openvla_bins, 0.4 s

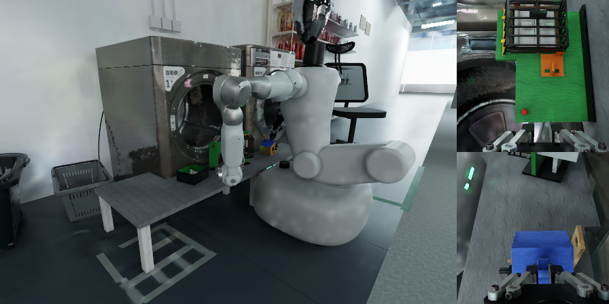R 318 -95 1746, -41 89 -19, -74 -20 65, 16. L -50 26 1280, -20 -22 95, 2 97 23, 20. Camera 758, 1 -96 -29

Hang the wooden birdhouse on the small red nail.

128 128 128 128 128 128 0 110 128 97 122 145 131 53
